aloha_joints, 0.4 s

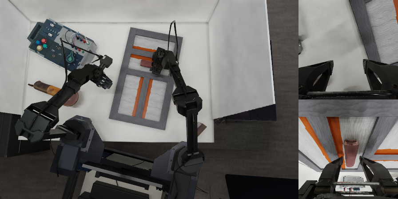R joints 24 47 -16 22 53 102, 471 -6 40, -1 34 -94, -100 -1 1, 53. L joints -14 -3 38 0 56 5, 280 228 154, -2 1 -100, -35 -94 0, 56. Camera 85 -73 1202, 15 3 -99, 22 -98 0
[-0.238, -0.052, 0.658, 0.008, 0.971, 0.092, 0.83, 0.421, 0.823, -0.286, 0.383, 0.922, 1.772, 0.78]

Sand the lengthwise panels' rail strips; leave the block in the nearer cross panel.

[-0.238, -0.052, 0.658, 0.008, 0.971, 0.092, 0.84, 0.419, 0.627, -0.187, 0.361, 1.001, 1.811, 0.80]
